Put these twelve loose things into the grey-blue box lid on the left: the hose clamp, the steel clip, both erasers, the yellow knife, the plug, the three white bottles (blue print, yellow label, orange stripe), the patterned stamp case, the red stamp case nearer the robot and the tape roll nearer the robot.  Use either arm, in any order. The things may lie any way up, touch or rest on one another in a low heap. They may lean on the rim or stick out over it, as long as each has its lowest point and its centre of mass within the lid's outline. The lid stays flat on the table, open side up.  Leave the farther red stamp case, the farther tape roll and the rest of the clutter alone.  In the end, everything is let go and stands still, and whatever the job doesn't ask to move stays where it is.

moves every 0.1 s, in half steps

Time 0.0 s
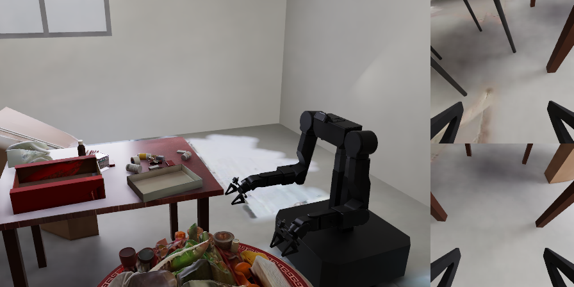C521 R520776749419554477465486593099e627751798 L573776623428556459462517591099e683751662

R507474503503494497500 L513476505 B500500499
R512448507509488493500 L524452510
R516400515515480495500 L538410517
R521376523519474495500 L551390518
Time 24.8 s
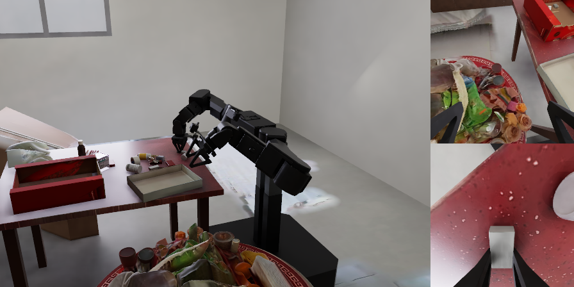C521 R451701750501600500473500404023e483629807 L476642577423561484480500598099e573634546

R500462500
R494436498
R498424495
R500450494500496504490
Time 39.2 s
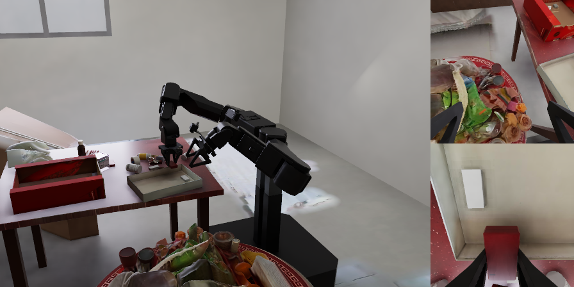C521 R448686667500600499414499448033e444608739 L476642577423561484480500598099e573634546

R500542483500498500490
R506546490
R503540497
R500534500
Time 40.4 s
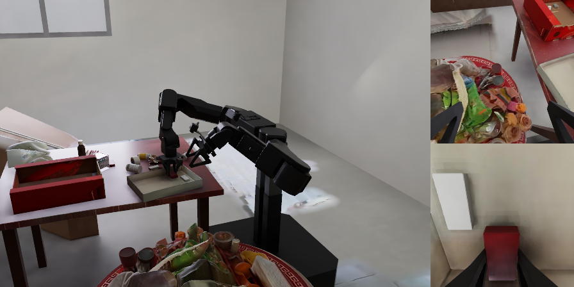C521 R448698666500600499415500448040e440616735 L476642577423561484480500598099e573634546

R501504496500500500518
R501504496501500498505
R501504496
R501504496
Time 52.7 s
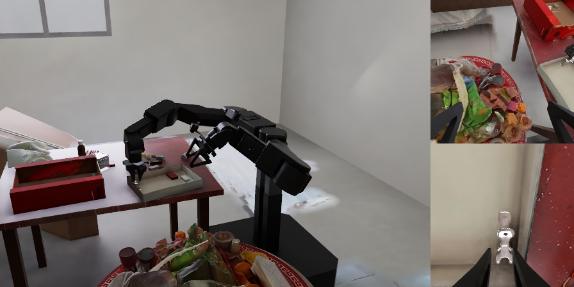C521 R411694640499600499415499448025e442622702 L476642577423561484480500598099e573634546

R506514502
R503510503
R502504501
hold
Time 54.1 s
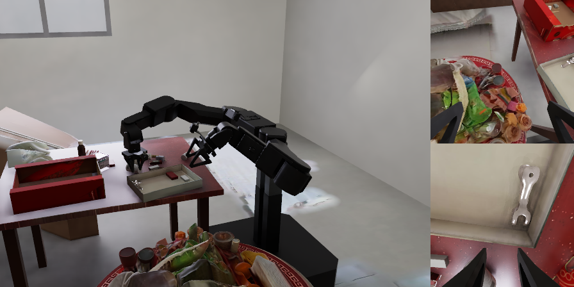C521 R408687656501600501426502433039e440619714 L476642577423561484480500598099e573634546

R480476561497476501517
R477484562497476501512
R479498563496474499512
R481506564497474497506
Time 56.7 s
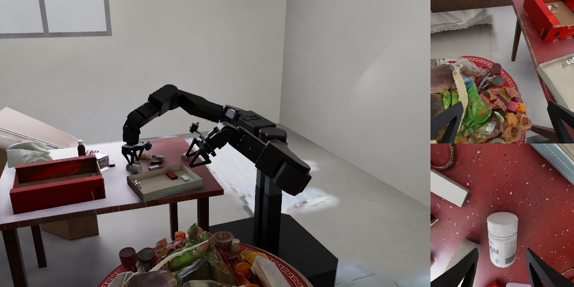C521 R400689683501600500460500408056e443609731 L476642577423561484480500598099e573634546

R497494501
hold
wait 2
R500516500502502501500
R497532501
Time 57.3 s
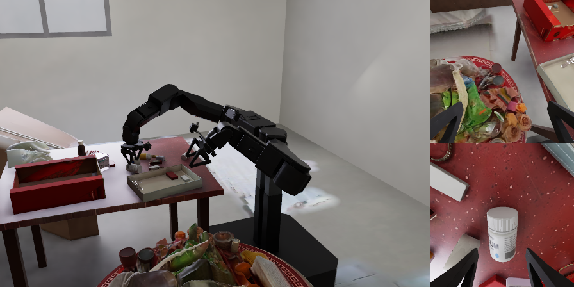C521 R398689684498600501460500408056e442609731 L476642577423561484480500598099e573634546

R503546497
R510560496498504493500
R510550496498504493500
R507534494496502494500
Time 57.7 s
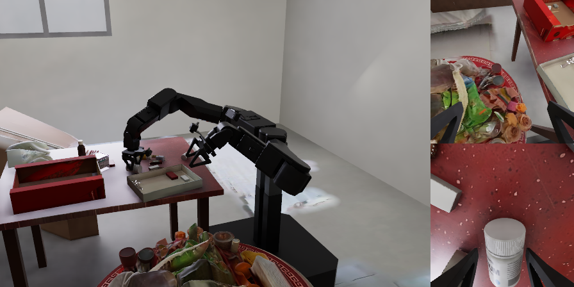C521 R399697684499600502460501408056e441614731 L476642577423561484480500598099e573634546

R501516496
R501510496
R503510497
R504508495
R504510495
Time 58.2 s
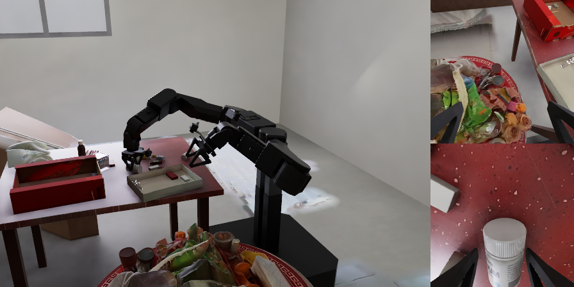C521 R399698684499600501460500408056e440615731 L476642577423561484480500598099e573634546

R504510495499502497460
R503508497499502497460
R503502497499500497460
R503500499501500498461
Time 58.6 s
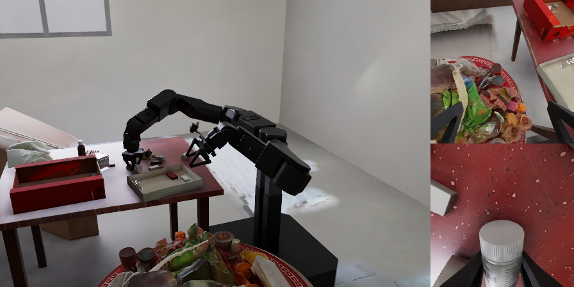C521 R399699684500600500459500409039e440615731 L476642577423561484480500598099e573634546

R501502498500500500461
R501502498500500500461
R503482499
R503460499
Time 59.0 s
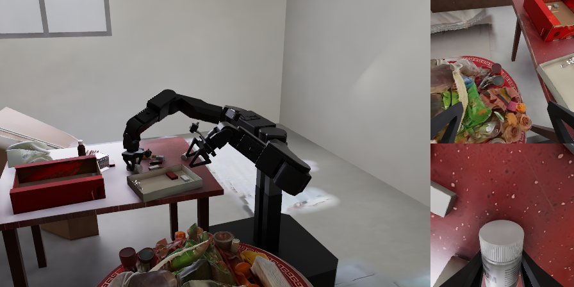C521 R400698684502600499459500409039e440615731 L476642577423561484480500598099e573634546

R498432499
R489408500502498507490
R488426497503498510490
R492462493503498508490
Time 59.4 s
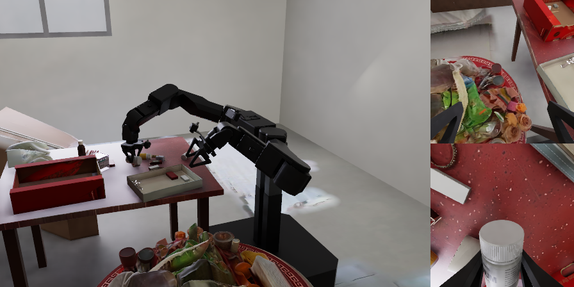C521 R399687684502600499458500409039e443608731 L476642577423561484480500598099e573634546

R500488496
R499492497
R499492497
R499492497
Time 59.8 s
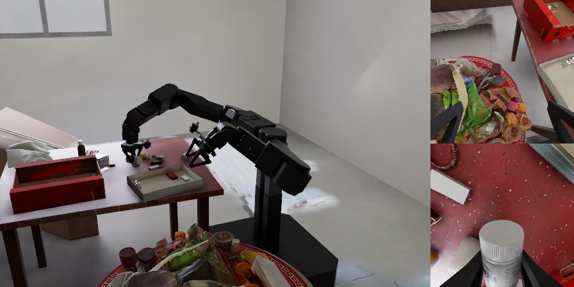C521 R399687684502600499458500409039e443608731 L476642577423561484480500598099e573634546

R500492496e499498502
R501494498
R500494496
hold
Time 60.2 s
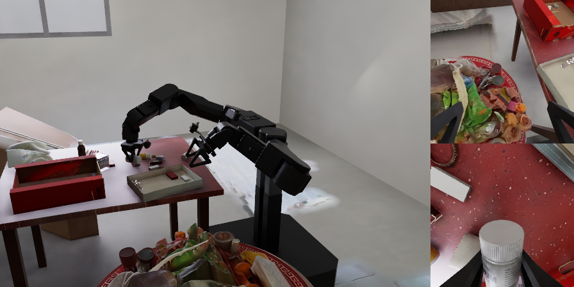C521 R399686684500600501458501409039e443608731 L476642577423561484480500598099e573634546

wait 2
R514486493498502499490
R524476484497504501490
R546478466496510499490
R553484463498516499490e499500504
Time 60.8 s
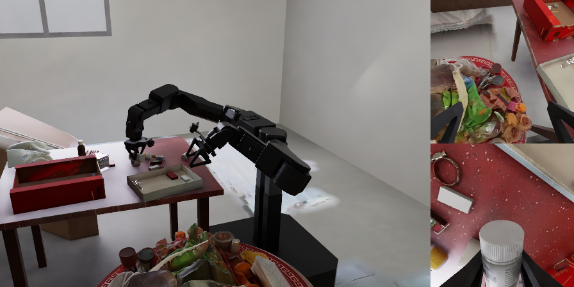C521 R407683679501600500454500411039e443607731 L476642577423561484480500598099e573634546

R555498459494518498490e513468479
R537496478505524504490
R539482479508522507490
R548482472508516507490
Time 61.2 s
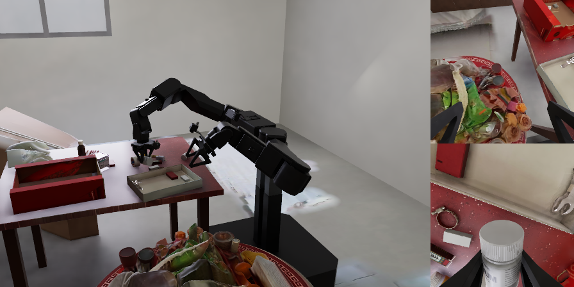C521 R417682670502600496439498421039e447599725 L476642577423561484480500598099e573634546

R558494473509516504490e526460467
R557498475507518503490e518474477
R559500470503516499490
R561494470506516500490
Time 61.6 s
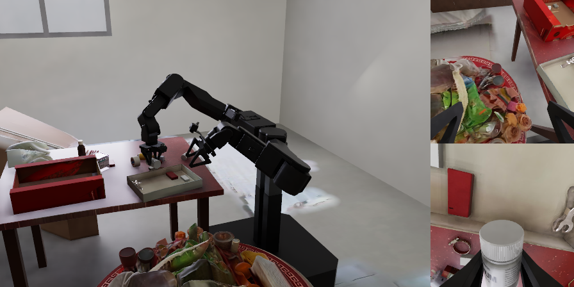C521 R428682663502600498428500431039e451594720 L476642577423561484480500598099e573634546

R562492464505514504490e514480480
R565500466502512501490
R570504463501510498490
R567504462504510501490e500502483
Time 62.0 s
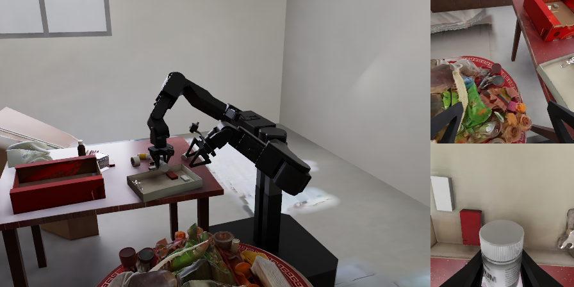C521 R438683656501600498420500439039e454591716 L476642577423561484480500598099e573634546

R564508463504508501490e488514491
R569516461498508495490
R559536476502508494490
R549536479e475540486
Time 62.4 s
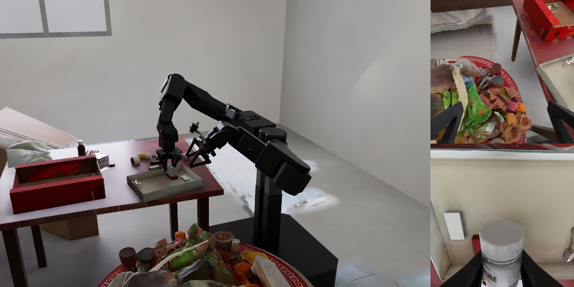C521 R449685649498600500415498447039e453594712 L476642577423561484480500598099e573634546

R542536482503500497490e464554499
R533538487497500492490
R511526500
R503516499e474540516
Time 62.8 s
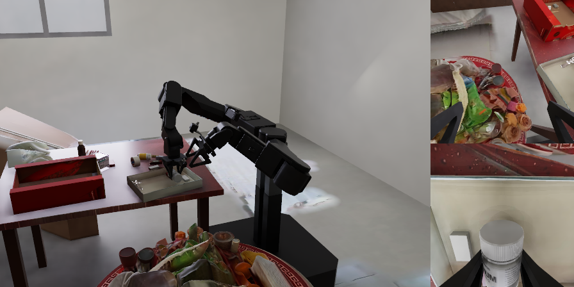C521 R454691646499600500416499446039e448602711 L476642577423561484480500598099e573634546

R503516499500502500490e471548519
R512520498498504493490
R503516503
R498510499e486526509
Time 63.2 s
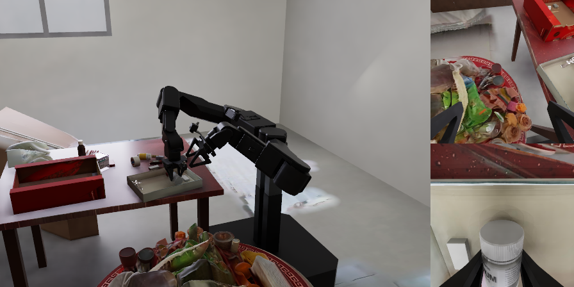C521 R455695646501600500415501448039e445607712 L476642577423561484480500598099e573634546

R498512499e482532512
R504516500
R496508505498500499520
R495498502497500501520
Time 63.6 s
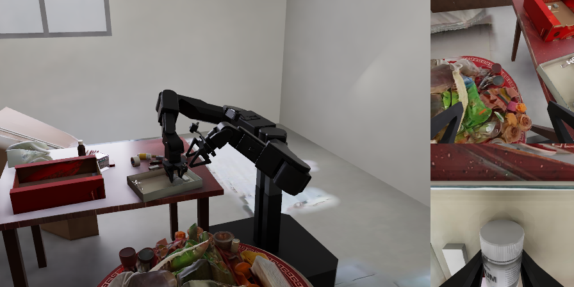C521 R455697645500600500415500447046e443612713 L476642577423561484480500598099e573634546

R497498503500502500519
R499500504500500500505
hold
hold
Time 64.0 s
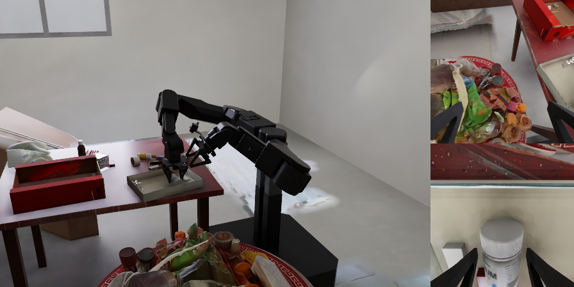C521 R455696646500600500415500447057e443612713 L476642577423561484480500598099e573634545

hold
hold
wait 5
R497480507
R492462514500496500500
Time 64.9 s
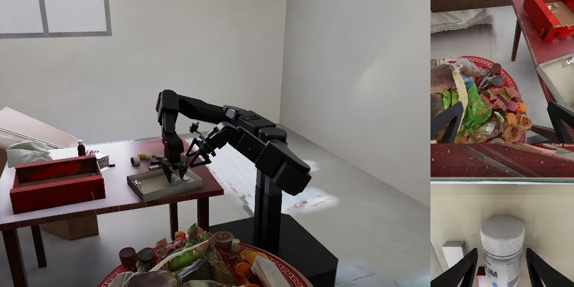C521 R455696647501600500416501446057e442612715 L476642577423561484480500598099e573634546

R480452533500488500500
R470446544497482501500
R460454551497478503500
R459464555498474506500
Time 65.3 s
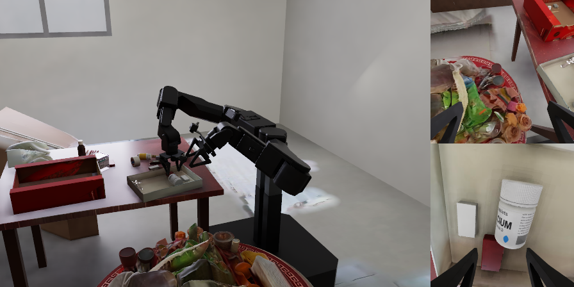C521 R451690657502600501426502433057e443609725 L476642577423561484480500598099e573634546

R462468554499474504500
R460466553497476503500
R453468553497478503496
R453470553497480503500
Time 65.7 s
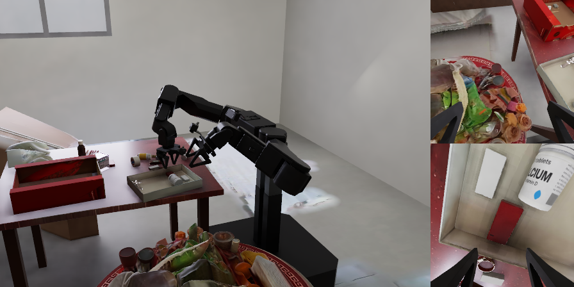C521 R445687669502600502442503419056e442610736 L476642577423561484480500598099e573634546

R455474553496482505500e502514561
R457480554497482503500e500522560
R461496555496484499500
R463510556499488497500
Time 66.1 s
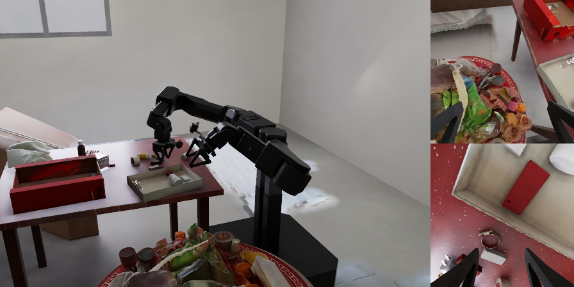C521 R438685681500600501456501410054e442615747 L476642577423561484480500598099e573634545

R468518548498492499500
R473522535498496499500
R483522526497496497500
R487522516
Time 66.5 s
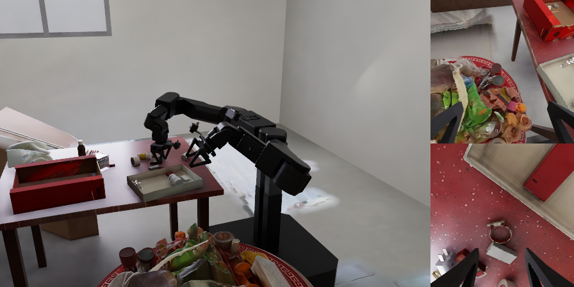C521 R434690689500600500461500408054e442623754 L476642577423561484480500598099e573634545

R490520509498500499500
R494518504
R496514500e498502499
R493510502e500496500
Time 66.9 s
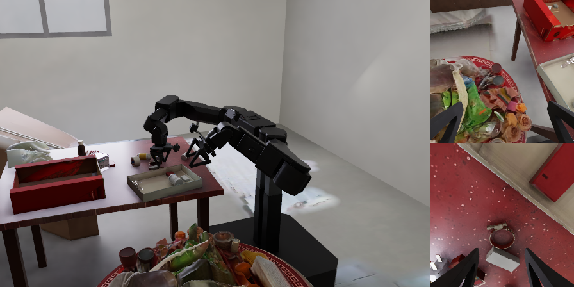C521 R433694689501600499462500408054e441627756 L476642577423561484480500598099e573634545

R494506504
R494510504
R497514503
R499512502
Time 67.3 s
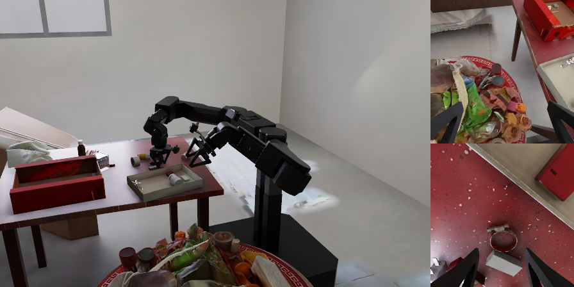C521 R432696690500600500462500408054e441628756 L476642577423561484480500598099e573634545

hold
R498496499
R498496499
R496496500
R496496500
R498496499
R498496499
R497496501
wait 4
R500512496500496500500
R498524493
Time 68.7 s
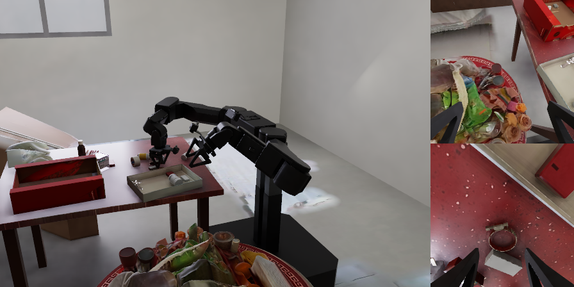C521 R431696690499600500462500408054e441629756 L476642577423561484480500598099e573634545

R503528493
R506526496
R502510494
R504504495
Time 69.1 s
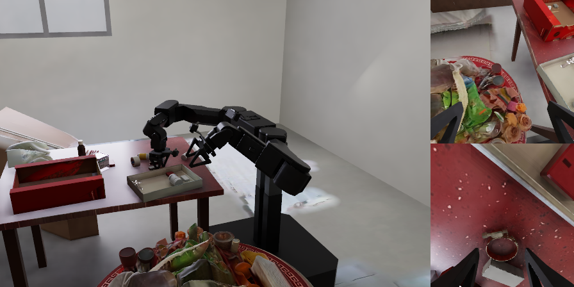C521 R431700690500600500461500408054e440633756 L476642577423561484480500598099e573634545

R504504495
R504504495
R504504495
R504504495501496498460
R504502495500496500460
